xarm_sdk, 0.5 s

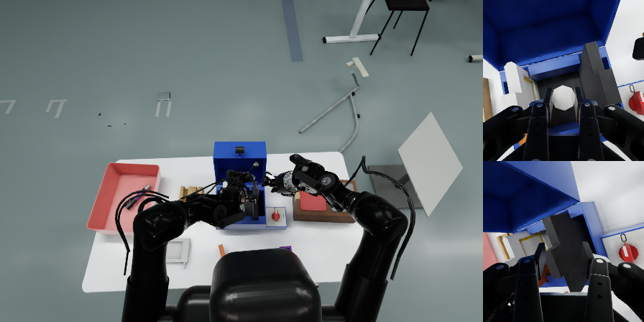R 452 -105 201, 29 39 -87, -38 -79 -48, 44. L 434 3 191, 46 -12 -88, -27 -96 -1, 27. Camera 32 2 1157, 49 -1 -87, -3 -100 -1
right.set_servo_cartesian([452.1, -105.4, 201.3, -151.2, -4.5, -28.0])
right.set_gripper_position(425)
left.set_servo_cartesian([433.7, 3.3, 191.1, -179.2, -28.3, -16.3])
left.set_gripper_position(267)

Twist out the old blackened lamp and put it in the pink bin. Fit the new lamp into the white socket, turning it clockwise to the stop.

right.set_servo_cartesian([452.2, -105.4, 201.3, -151.2, -4.5, -27.9])
right.set_gripper_position(430)
left.set_servo_cartesian([433.5, 5.6, 184.9, -178.8, -29.1, -16.6])
left.set_gripper_position(0)
